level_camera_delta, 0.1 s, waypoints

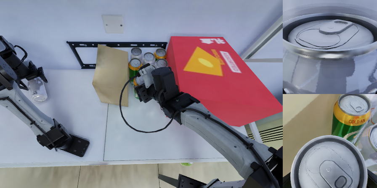R 35 532 314, -44 62 65, 82 -3 58, 67. L -504 660 373, 9 99 -13, 87 -2 49, 92. Camera 693, 5 89 45, 100 -6 0

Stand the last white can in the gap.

R500500500500500500459 L495498509501501502491
